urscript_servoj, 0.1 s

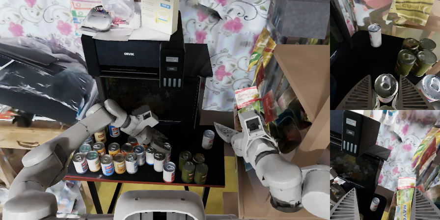R joints -132 -68 81 -168 112 -40 -55, 434 -237 436, 93 5 -36, 16 -94 29, 119. L joints 15 29 63 -64 -22 22 -56, 616 -24 89, 12 -68 -73, -98 -18 0, 61. Camera -180 -1 1040, 73 -1 -68, 0 -100 2
servoj([-2.3120, -1.1807, 1.4099, -2.9325, 1.9506, -0.6966, -0.9678]) # right
rq_move(2) # right
servoj([0.2647, 0.5064, 1.1036, -1.1100, -0.3856, 0.3817, -0.9733]) # left
rq_move(125) # left

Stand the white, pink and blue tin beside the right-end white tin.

servoj([0.2717, 0.4968, 1.1067, -1.0921, -0.3823, 0.3669, -0.9675]) # left
rq_move(126) # left
